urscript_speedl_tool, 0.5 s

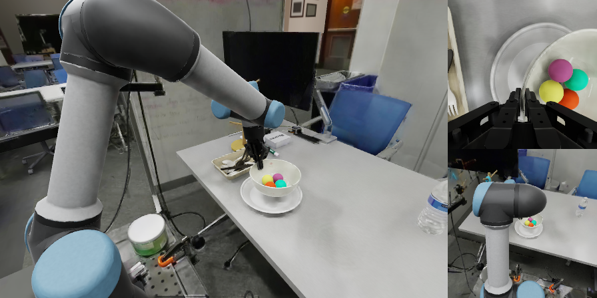R 108 471 708, 14 97 -22, 51 -26 -82, 6. Camera 575, -3 49 87, 100 5 0

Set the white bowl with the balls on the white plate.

speedl(in_tool([0.001, 0.001, 0.000, 0.00, 0.00, 0.00]), a=5)
rq_move(254)
